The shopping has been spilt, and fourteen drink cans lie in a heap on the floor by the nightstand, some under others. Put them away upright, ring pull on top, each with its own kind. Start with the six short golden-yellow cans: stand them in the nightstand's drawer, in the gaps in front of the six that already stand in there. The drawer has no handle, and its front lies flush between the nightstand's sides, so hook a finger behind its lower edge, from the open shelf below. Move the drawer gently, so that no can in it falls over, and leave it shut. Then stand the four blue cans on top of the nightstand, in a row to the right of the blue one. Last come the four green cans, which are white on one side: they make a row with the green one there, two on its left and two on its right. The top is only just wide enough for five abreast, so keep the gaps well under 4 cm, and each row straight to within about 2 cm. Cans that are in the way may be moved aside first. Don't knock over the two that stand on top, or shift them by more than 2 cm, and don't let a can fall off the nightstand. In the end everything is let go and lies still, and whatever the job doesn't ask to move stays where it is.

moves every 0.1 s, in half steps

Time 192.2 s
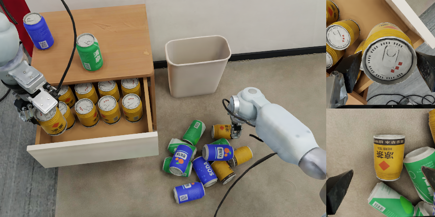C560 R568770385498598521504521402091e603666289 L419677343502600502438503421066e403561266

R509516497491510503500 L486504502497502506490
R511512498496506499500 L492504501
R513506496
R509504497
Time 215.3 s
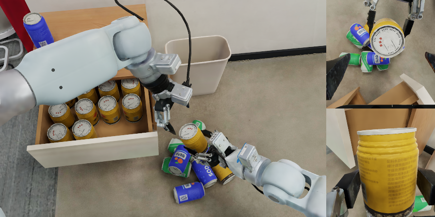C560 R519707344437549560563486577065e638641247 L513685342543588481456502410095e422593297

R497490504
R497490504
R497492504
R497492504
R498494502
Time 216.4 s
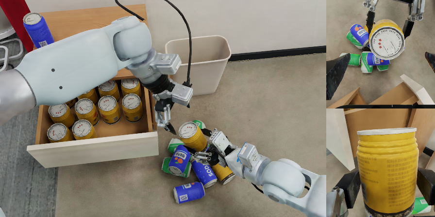C560 R519706344437548561563486577065e638641247 L513685342544588481456502410095e422593297

L520546489
L525558484
L525554482
L521544485500502500488e504540511
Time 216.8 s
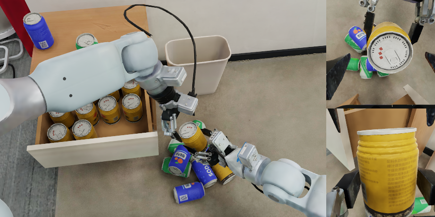C560 R519706344437548561563486577065e638641247 L518695340544587481456502410094e424598299

L516538488500502500488e501540508
L515520492498500500460
L507510497500500500460
L504504499500500500460
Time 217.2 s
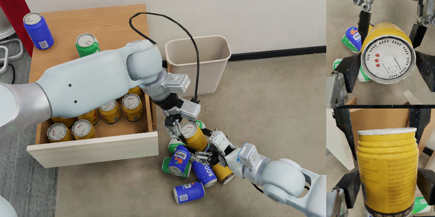C560 R519706344437548561563485577065e638641247 L519699339544587480456501410066e424603300

L504502501500500500460
L502500500500500500460
L502500500500500500460
R500498498500500500537
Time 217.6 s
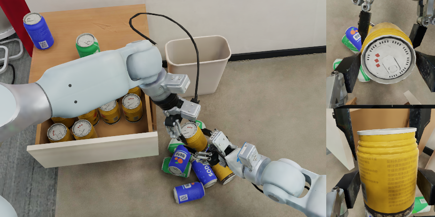C560 R519706344437548561563485577066e638640247 L520699339544587480456501410066e424603300

R503496496500500500537
R519494481500500500533 L491480505e487506496
R539498470498500498515 L480456511e479496492
R551506460497498495496 L472438512504502503490
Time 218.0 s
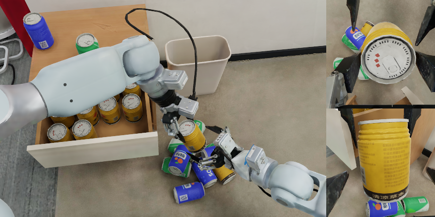C560 R523702341436546561562485577100e640630247 L517695339544588480456501410066e422602299

R556508456495498493493 L466434511507504507490
R553534476491490482494 L466430507509506510490
R544556493488482474500 L465432506507506509490
R541558521493482470500 L465432506507506509490
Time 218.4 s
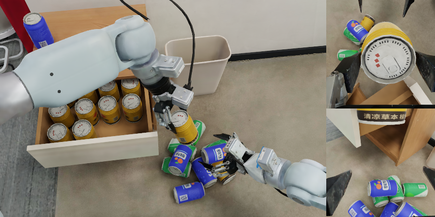C560 R531708336436557552552483583094e640618249 L510682341537591482453502412066e420593296

R537554532493482470500 L462434508509504510490
R533554534492482472500 L460436508508506511490
R534552538492484472500 L457438505508506511490
R534552538492484472500 L448446508508506511490
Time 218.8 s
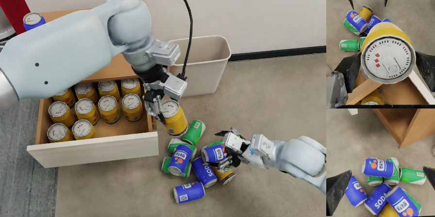C560 R536719341443572539535479591094e639635249 L502671342529594485449502414066e419584292

R533552536492482472500 L440454508508506513490
R533556534490482472500 L434470509510506514490e492452472
R531556531490482472500 L431480511510506514490e493454470
R531554531490482472500 L425496512508506513490
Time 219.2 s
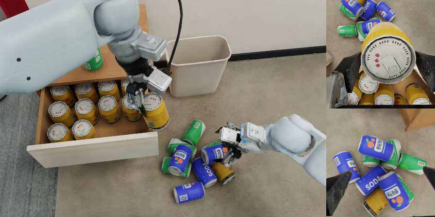C560 R541730346453584526516479597094e633649257 L490666344520597490445503416066e417577288

R532556530490482472500 L425506510508506513490
R531556531490484472500 L428516508506506511490
R530558527491482470500 L434520507506506511490e491478480
R530558527491482470500 L434524509506504511490e493476481
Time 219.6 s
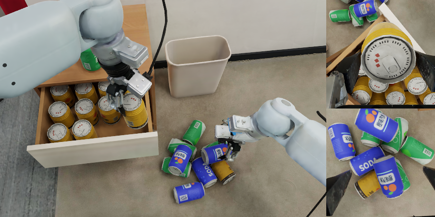C560 R546740351468594515497483599094e625655269 L476670346512599494442502419066e414574285

R530558525490482472500 L430524509506504511490
R522536516493490483500 L457514505505504507490
R520532513494492485500 L463512504503502507490
R524538514493490481500 L465512504505504507490
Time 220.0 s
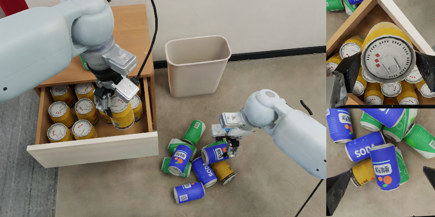C560 R549748355480598508486489598094e619658278 L467673347506600497440502420066e412573283

R520540511493490483500 L456514507505504507490e500482488
R517524509496494489500 L473506502e506480489
R519522507496496489500 L477504502
R517522505496496489500 L479506503502502502490
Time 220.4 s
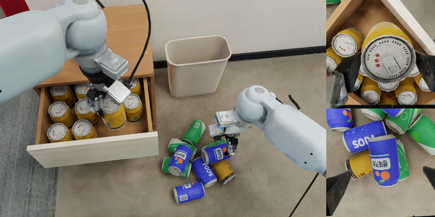C560 R551752357487599505479493598094e615658283 L461676348504600499439501421066e412571281

R513524504495496491500 L477506504501502504490
R515520505497496491500e491488521 L479506503
R513518504497496491500e492484521 L484504501502502502490
R516516503497496491500 L481504503e505486493
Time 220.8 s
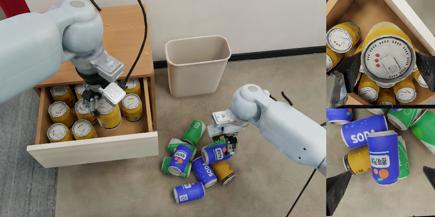C560 R552755358492600503475495597094e612657287 L458677348502600500438501422066e411571281

R514518502497498491500 L484504501502500502490e507486493
R514518502497498491500 L483502503503500505490
R510512500 L489500502
R510508500e501490506 L494498501
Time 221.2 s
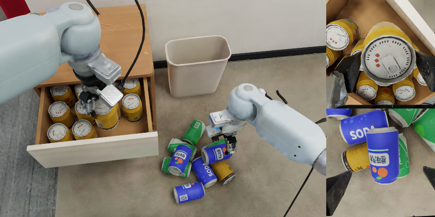C560 R553756358495600502473497596094e611657289 L456678349501600501438501422066e412569280

R511506498e503490505 L496496501
R512506500 L496496501
R511506498 L496496501
R509506497
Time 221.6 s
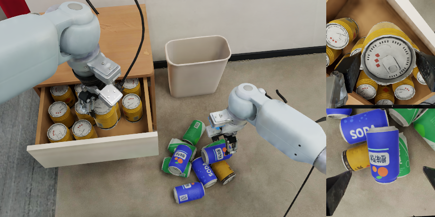C560 R553756359495600502473497596094e611656289 L456678349501600501438501422066e412569280

R507504497
R507504497
R504504499
hold
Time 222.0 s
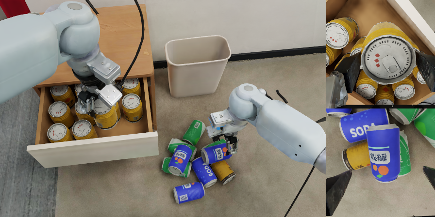C560 R554757358496600502473497596094e611656289 L456678349501600501438501422066e412569280

hold
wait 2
R496520499500498502493 L501526494
R494538499500498502493 L500550490
R493550493498496502495 L500568488
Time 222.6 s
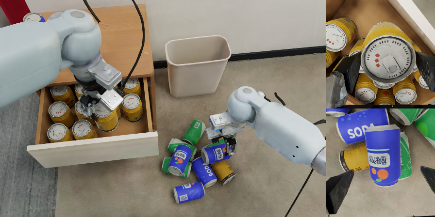C560 R553762358495600502472497596089e609658289 L456683348501600502438502422066e411571281

R493550495 L499568492
R496550497 L501568494
R496548497500498500500 L503566494
R501530496 L503542494
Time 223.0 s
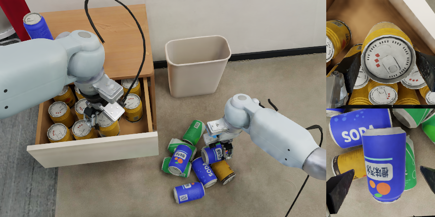C560 R552771358494600501471497596088e606662290 L455695347501600501438501422066e411576284

R500528498 L503536496
R498528502 L502536500
R496530497 L502542498e495532515
R500520498 L500526498e492526511
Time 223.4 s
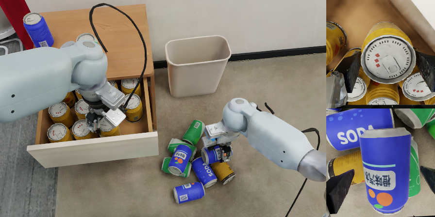C560 R552776358494600501471497596088e604664290 L455702347500600501438501422066e411580286

R500518500 L504520499
R500518500 L502518500
R498518498 L504520501
R500516500 L502516500
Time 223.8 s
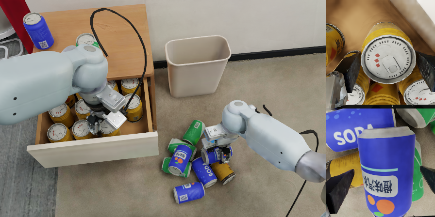C560 R552779358495600501471497596088e603665290 L455705347501600501438501422066e411582287

R498516500 L502516500
R498514500 L502516500
R500512498498498500460 L502510500500500500515
R500510500500498500460 L502506500500500500515e493514503
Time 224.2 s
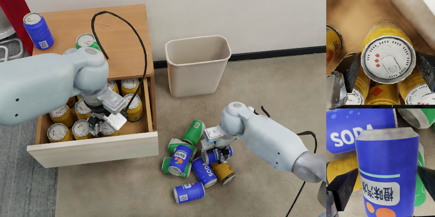C560 R551782357494600501470498595072e602666290 L455707348500600501438501422071e411583288

R500504502500500500460 L502504500500500500513e493512503
R500502500500500500460 L503504496
R500502500500500500460 L503502496
R500502500500500500460 L501504496
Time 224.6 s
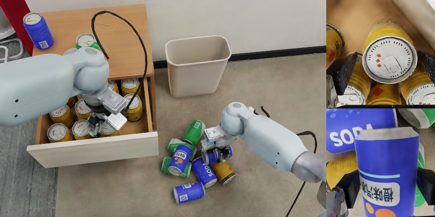C560 R551782357494600501470498595065e601666290 L456707348501600502438502422079e410584288

L500504498
hold
hold
R500476500 L502480498
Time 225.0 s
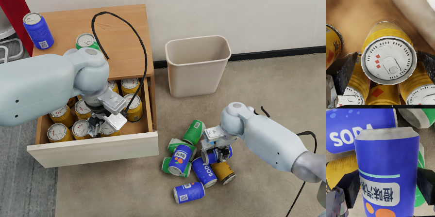C560 R552782357495600500470498595065e602666290 L455707347500600501438501422079e410584288

R502452500 L502462498
R499430506 L502444502
R492418513 L499440504
R490416513 L501440504
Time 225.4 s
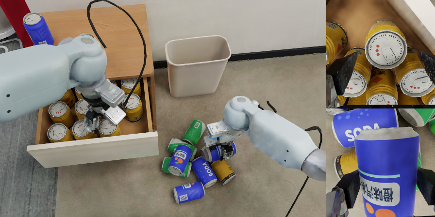C560 R553770356495600499471499596065e607661290 L455697347500600501438501422079e409580285

R492418511 L502440502
R494418511 L500440502
R496418510504496503490 L500438502
R516432511504484501490 L502462502
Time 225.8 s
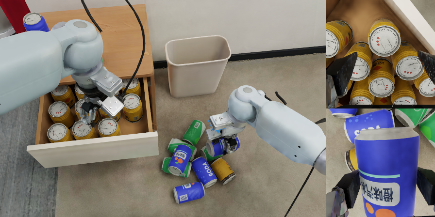C560 R554757356495600500468499595065e611656289 L456686347500600501438501422079e409575282

R537446510504472499490 L501484504
R557478511504466499490e527458498
R563502508502462498490e523464496
R570516505503462496490
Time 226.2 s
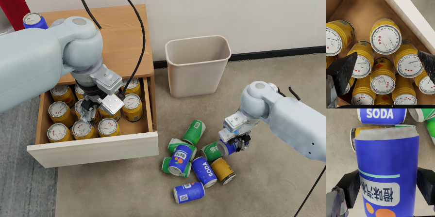C560 R564754357496600500445497583065e616649288 L456685347501600501438501422079e409574282

R570518507505464497490
R568518507503464496490
R568520505503464496490
R568520507503464496490 Le510492502
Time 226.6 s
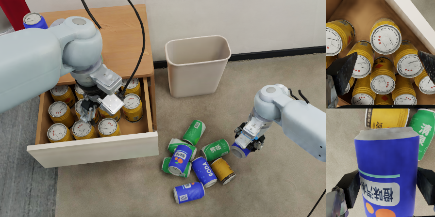C560 R577759357497600501424497565065e619648286 L456685347501600501438501422079e409574282

R570520507503464496490 Le510492502
R566528505502464498490
R562534504502466498490
R555546501500474498490
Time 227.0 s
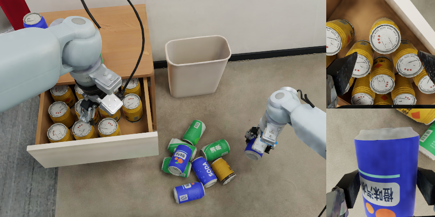C560 R589766358498600503410497543065e620647285 L455685347501600501438501422079e409574281

R542552501500480498490
R526560500500488498490
R514564500500494498490
R506566499e472518522
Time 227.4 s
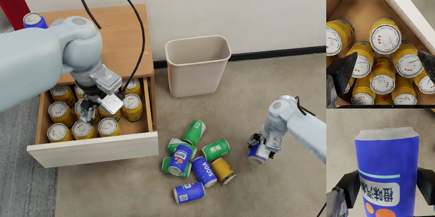C560 R593778358498600503407497536065e616652286 L456685347501600501438501422079e410573282

R504564499e469516525
R510562504
R509560510
R506554503
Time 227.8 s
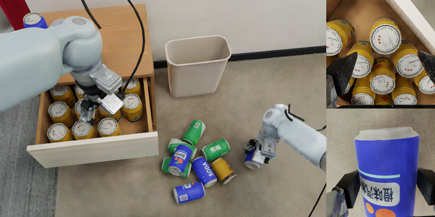C560 R593791358499600503406498535065e610656290 L456685347501600501438501422079e410573281

R506546499
R508526501500500500526
R506512503500500500526e488496514
R506502503500500500523e494490511
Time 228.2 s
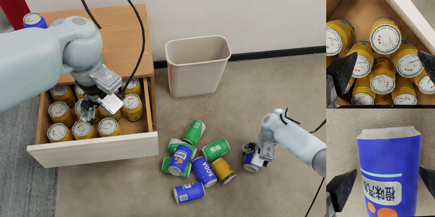C560 R594796357498600503407497536085e607659292 L456685347501600501438501422079e410573281

R501498504500500498508
R499470506
R497446506
R494428509
